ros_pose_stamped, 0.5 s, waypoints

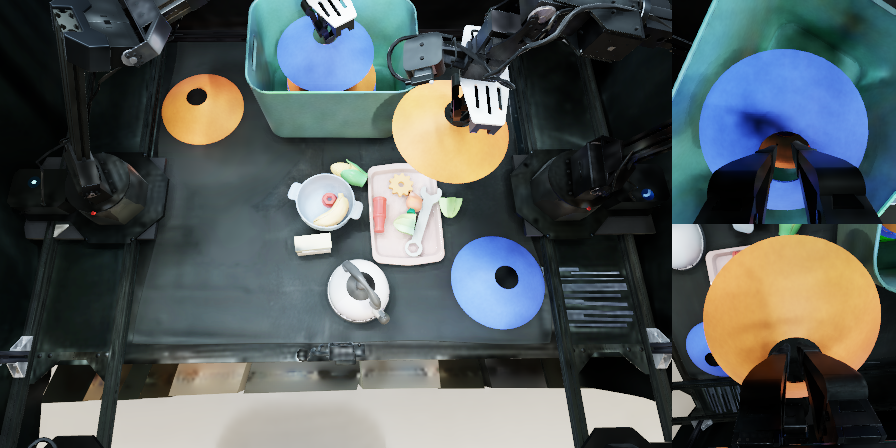R 25 -176 273, 1 12 -99, 100 -6 1, 5. L 245 26 209, 6 -10 -99, -88 -48 0, 10. Camera -318 18 814, 31 -1 -95, -1 -100 1
right_pose: {position: {x: 0.0246, y: -0.1762, z: 0.2732}, orientation: {x: -0.725, y: -0.686, z: -0.045, w: 0.039}}
right_gripper: {position: 0.0051}
left_pose: {position: {x: 0.2451, y: 0.0256, z: 0.2086}, orientation: {x: 0.860, y: -0.507, z: 0.049, w: 0.027}}
left_gripper: {position: 0.0105}

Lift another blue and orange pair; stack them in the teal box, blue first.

right_pose: {position: {x: 0.0364, y: -0.1677, z: 0.2728}, orientation: {x: -0.735, y: -0.675, z: -0.045, w: 0.038}}
right_gripper: {position: 0.0446}
left_pose: {position: {x: 0.2437, y: 0.0174, z: 0.1727}, orientation: {x: 0.857, y: -0.512, z: 0.052, w: 0.026}}
left_gripper: {position: 0.0450}
